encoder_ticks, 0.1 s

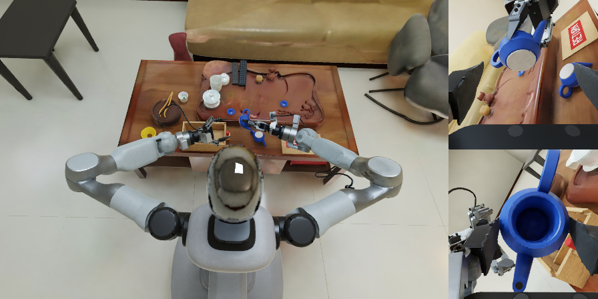R joints -134 -29 80 100 136 -12 -39, 519 -55 188, 34 94 -8, 47 -24 -85, 62. L joints 138 25 -85 -111 -29 -31 -4, 477 22 192, 37 -93 -6, -63 -20 -75, 84. Camera -157 22 1176, 47 1 -88, 4 -100 1
526,1721,2960,3189,3593,1917,1606,62,3620,2335,1076,788,1715,1694,2007,84

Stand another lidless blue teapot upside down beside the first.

513,1731,2962,3218,3613,1939,1603,50,3634,2342,1072,791,1746,1685,1971,85
